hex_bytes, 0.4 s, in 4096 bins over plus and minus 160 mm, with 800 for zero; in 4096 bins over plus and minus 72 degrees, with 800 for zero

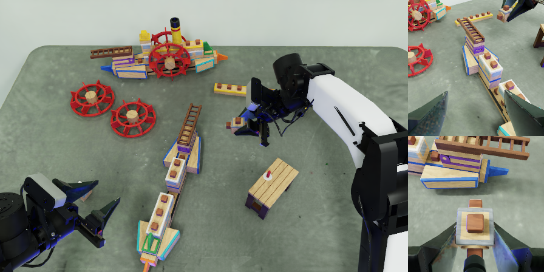R 87 605 449, -66 75 7, 9 -1 100, 31. L -193 541 240, 54 44 72, 80 -1 -60, 58. Camera 715, 0 82 57, 100 0 0

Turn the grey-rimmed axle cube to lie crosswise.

5B77CCA6883A829801FFF800800800800800800528
